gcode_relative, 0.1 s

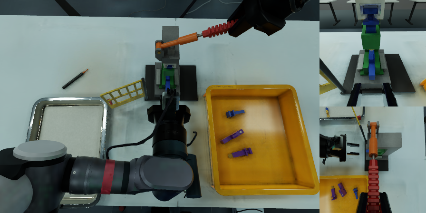R 402 -138 320, -1 40 -91, 100 1 -1, 16. L 317 -14 96, 93 0 -37, 0 -100 0, 31. Camera 139 14 612, 29 0 -96, 1 -100 1

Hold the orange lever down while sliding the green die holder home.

T1 G91 G1 X-0.9 Y0.0 Z0.0 A0.0 B0.0 C0.0 S32.4
T2 G91 G1 X0.0 Y0.0 Z0.0 A0.0 B0.0 C0.0 S32.0
